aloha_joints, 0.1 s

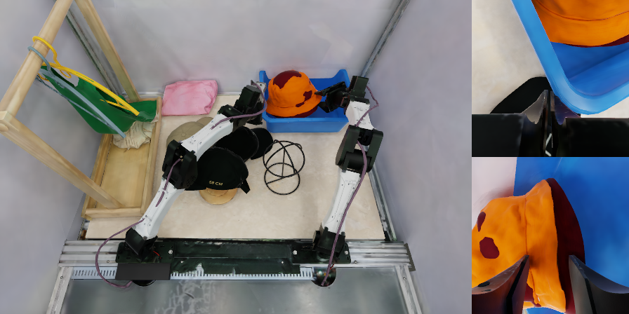R joints -16 141 120 -19 -30 58, 633 -380 114, 77 30 -56, -47 -33 -82, 46. L joints -40 148 140 -28 -3 -18, 527 -115 116, 66 -45 -60, -42 -89 20, 0. Camera -166 -38 983, 50 2 -87, 1 -100 -2
[-0.692, 2.590, 2.435, -0.494, -0.060, -0.308, 0.00, -0.287, 2.468, 2.091, -0.328, -0.529, 1.013, 0.51]

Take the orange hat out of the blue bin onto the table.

[-0.692, 2.590, 2.436, -0.495, -0.061, -0.308, 0.00, -0.314, 2.422, 1.951, -0.009, -0.680, 1.341, 0.49]
